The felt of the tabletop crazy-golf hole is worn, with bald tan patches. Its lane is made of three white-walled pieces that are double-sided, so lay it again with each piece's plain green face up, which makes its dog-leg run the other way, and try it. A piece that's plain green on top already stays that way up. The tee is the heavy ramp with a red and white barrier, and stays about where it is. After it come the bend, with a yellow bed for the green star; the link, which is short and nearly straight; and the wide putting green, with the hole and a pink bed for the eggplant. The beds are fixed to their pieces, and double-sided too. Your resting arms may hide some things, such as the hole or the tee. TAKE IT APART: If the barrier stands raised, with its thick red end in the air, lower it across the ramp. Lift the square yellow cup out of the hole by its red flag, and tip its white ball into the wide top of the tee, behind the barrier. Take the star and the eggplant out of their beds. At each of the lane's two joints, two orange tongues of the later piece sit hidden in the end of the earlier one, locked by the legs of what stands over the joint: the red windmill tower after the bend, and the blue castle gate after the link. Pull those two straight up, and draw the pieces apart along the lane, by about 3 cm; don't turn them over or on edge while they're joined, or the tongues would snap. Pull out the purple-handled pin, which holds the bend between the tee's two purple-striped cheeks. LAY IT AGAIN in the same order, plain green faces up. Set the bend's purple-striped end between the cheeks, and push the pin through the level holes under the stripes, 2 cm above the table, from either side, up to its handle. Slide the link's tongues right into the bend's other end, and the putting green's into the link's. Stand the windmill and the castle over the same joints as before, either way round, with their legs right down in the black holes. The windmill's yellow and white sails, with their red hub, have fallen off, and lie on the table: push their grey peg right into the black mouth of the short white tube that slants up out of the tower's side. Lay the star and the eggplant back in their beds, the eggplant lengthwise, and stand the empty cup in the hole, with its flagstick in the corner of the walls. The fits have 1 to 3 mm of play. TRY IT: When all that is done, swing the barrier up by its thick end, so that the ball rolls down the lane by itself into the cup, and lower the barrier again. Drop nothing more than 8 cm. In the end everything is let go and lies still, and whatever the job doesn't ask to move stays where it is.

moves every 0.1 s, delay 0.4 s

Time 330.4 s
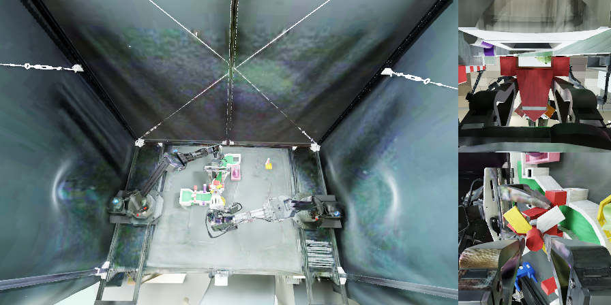C564 R488780329501550587501413550018 L488787337496526403600501496042

R501500503 L497505500
R500501503 L498505500
L498505500
R500501503 L497505500
R500500503 L497505500
L497504500
L498505500
L498505499
L498505499
L497505500
R500501502 L497505500
L497505500
L497505500
L498505500
L497505500
L497505499
L497505499
L498505500
L497505499
R500501503 L497505500
R501502506 L497505500
R501501507500500501490 L497506500
R501501505 L497506499
R501500502 L498505499
R502501502 L498505498
R502500502 L498505499
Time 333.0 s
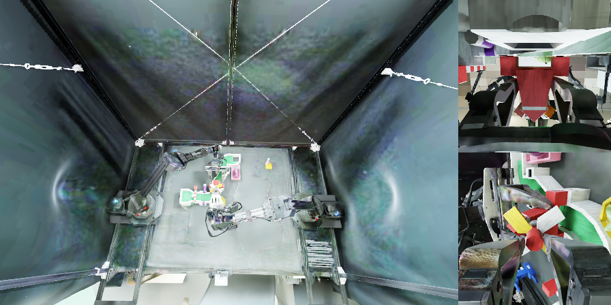C564 R487780330501550587501413550018 L488787338497526403600501497042

R502500502 L498504498
R502499502 L498505498
R502500501 L498505498
R500500500500500500490 L498505498
L498505498
L498505498
L498505498
R500499500500500500526 L499502499500500501519
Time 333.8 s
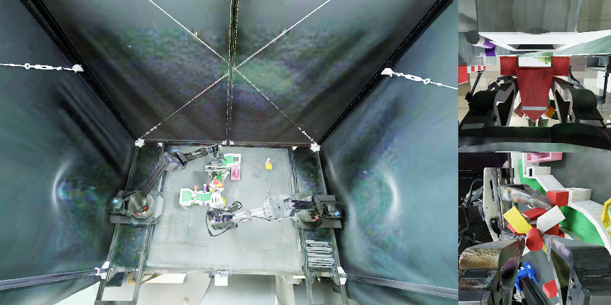C564 R487781331500549587501413549018 L488788338497526403600501497042

R500499500500500500526 L500500499500500500519
R500500500500500500521 L500500499500500500517
R499500495
R498493476 L500497509
R498485461 L500495519
R502481454497503506500 L499485529501498502500
R508481453495508512500 L497478536501497504500
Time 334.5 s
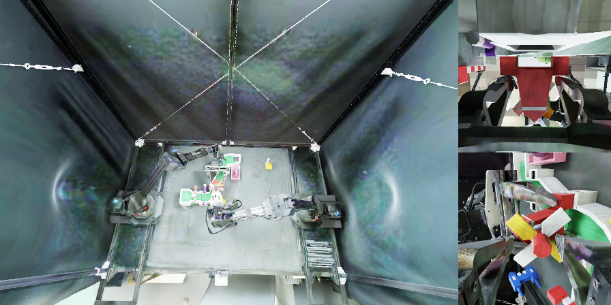C564 R488780333502549587502413549043 L488788338497526403600501497060

R517490475493517517500 L490473533505493511500
R522494497492522521500 L483471525507491518500
R524495509492526523500 L481473518509490520500
R526497514493527522500 L480476515509489520500
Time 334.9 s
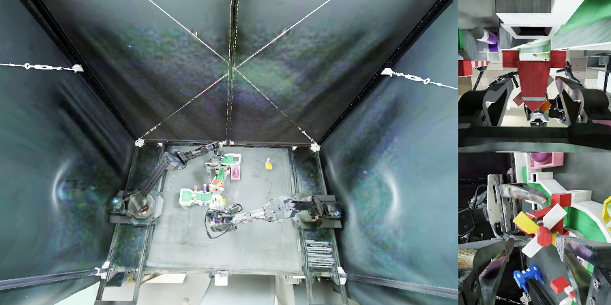C564 R489776326505549587508413549043 L488784343496526404600502497060

R526498511494527521500 L480483513509488520500
R525499508494526521500 L480486514509487520500
R524499506495527521500 L480488514509487520500
R523499508495527521500 L480490514509487520500
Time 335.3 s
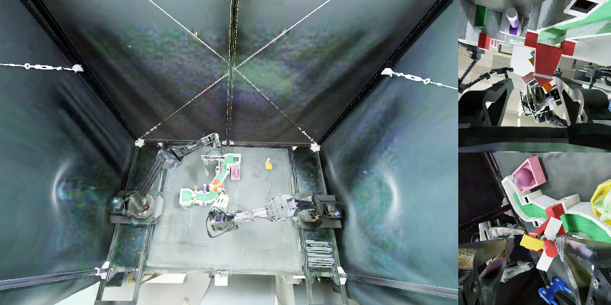C564 R496775327515558580544423547043 L483777351499532405597524507060

R523499508496528520500 L480491514509487520500
R522499508497529520500 L479492513508486520500
R522499507498529519500 L480493513508485519500
R522501507498529518500 L479494514508485519500
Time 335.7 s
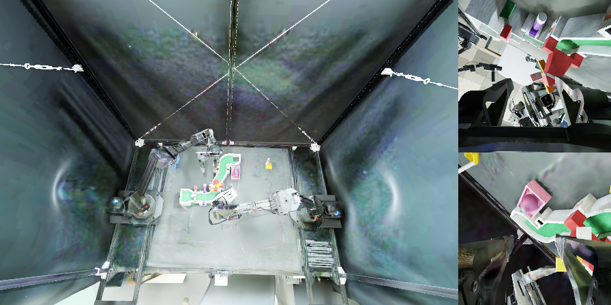C564 R505775333526567570576442528043 L477774355503542409585547524060

R522500507498529518500 L479495514508485519500
R522500507498530517500 L479496514508485519500
R521501507499531516500 L479495513508485518500
R520501506500531516500 L479496513508484518500
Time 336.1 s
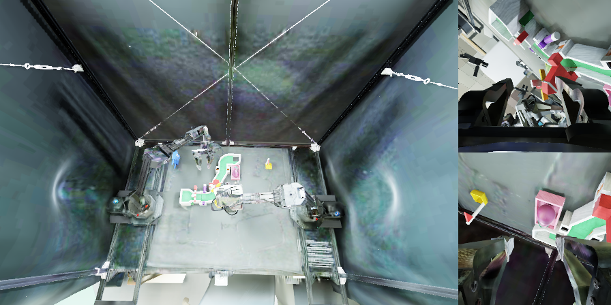C564 R514775339533574558593463495043 L470772359505551414565564542060

R520501506500531516500 L479497514508483518500
R520501506500531515500 L479497514508483518500
R520501506500532514500 L479497514508483518500
R519501506500532514500 L479498513508483517500
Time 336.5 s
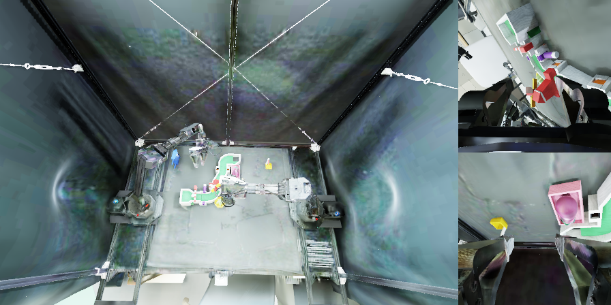C564 R522775345538581545589482457043 L464772363507560420539572557060

R518501506500532513500 L479498513508482517500
R518501506501533513500 L479498513508482517500
R517502507501533512500 L478498513508482516500
R517502506501533511500 L478499514508482516500
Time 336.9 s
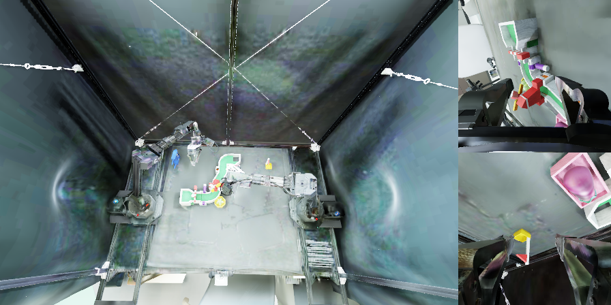C564 R531775350539587532565498424043 L457771367507568427509573568060

R517502506500533511500 L478499514508481516500
R516501506500534511500 L478500514508480516500
R515501507501534510500 L478500514508480515500
R515501507501534509500 L478500514508480515500
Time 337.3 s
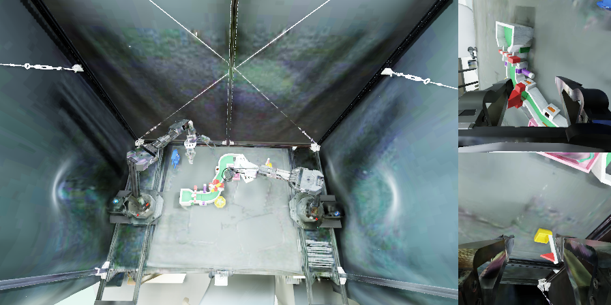C564 R538775355536591519527509404043 L451771371507575434479565573060

R515502506500534509500 L478500514508480515500
R514502507500534509500 L477500514508480515500
R514502507500535508500 L477502514508480514500
R513502508500535507500 L477502514509479514500
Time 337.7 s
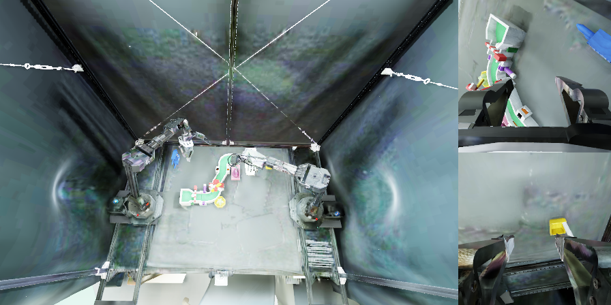C564 R546775361531595506483512402043 L444772375506582442451552569060

R513503508499535507500 L477502514509479514500
R513503507499534507500 L477502514509479513500
R513503508499535506500 L477503514509479513500
R512503509498535506500 L477504514509479513500
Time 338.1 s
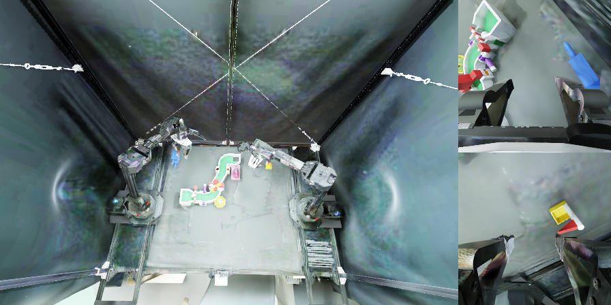C564 R554775366523597496441511420043 L437772379503587451427536558060

R511504509498535506500 L476506514509478513500
R511504509498535506500 L476509515510478513500
R509513506498532505500 L478518511508481510500
R507522504497528504500 L482526506507486508500
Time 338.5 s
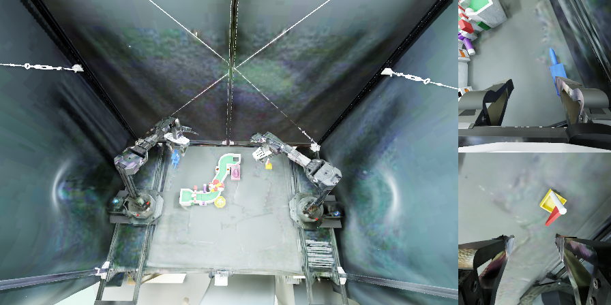C564 R561775370514598488412507454043 L430774383500591460410518540060

R500518500498516503500 L488519504505492505500
R495510497498506502500 L492509503503496503500
R492506494 L494502503502498502500
R491505493 L495500503
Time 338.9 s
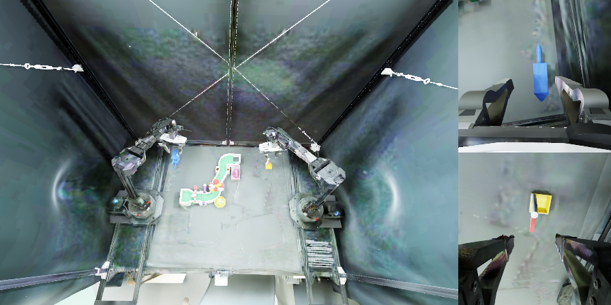C564 R568778375503599484400502495043 L424778386497595467402503518060

R491505494 L496501503
R491505494 L496501503
R491505493 L496500503
R491505494 L496500503
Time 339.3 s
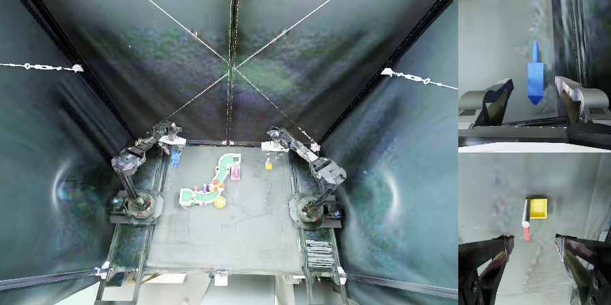C564 R570780376499599483400500505043 L423782386496595470401500514060

R491505494 L496500502
R491505494 L496499502
R491505495 L497499502
R491505494 L498499501
R491505494 L498499501
R491505494 L498499501
R491505494 L498499501
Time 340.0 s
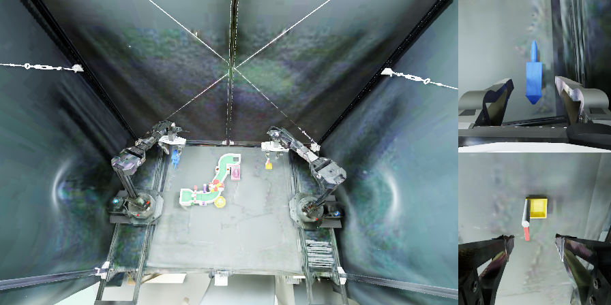C564 R570780376499599483400500505043 L422782386495595470401499514060

R491505494
R491505494
R491505494 L499500502
R491505494 L500500500
R491505494
R491505494
R493504495
R493504495
R493504495
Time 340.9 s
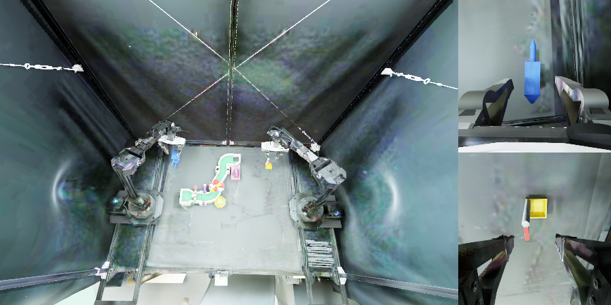C564 R570780376499599483400500505043 L422782387495595471401499513060

R493504495
R491506494 L501503500499500499490
R491508494499498500500 L502505499499501499490
R492508495 L502506497499501499494
R493508495500498500500 L503508497
R492508495500497500500 L504508497
